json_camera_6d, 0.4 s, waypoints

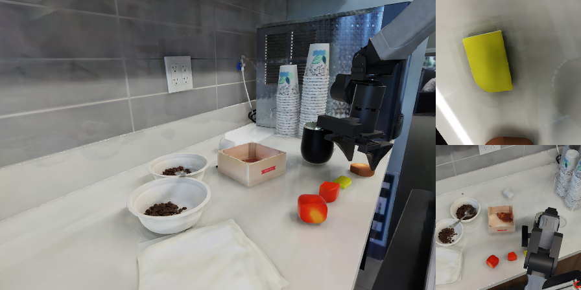R 370 42 627, -4 94 34, -47 -32 82, 59. Camera 280, -4 -95 -31
{"arm": {"position": [0.370, 0.042, 0.627], "rotation": [-0.882, 0.131, -0.453, -0.470, -0.320, 0.822], "gripper": 0.059}}

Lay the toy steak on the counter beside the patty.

{"arm": {"position": [0.355, -0.057, 0.628], "rotation": [-0.879, 0.211, -0.427, -0.470, -0.531, 0.705], "gripper": 0.059}}
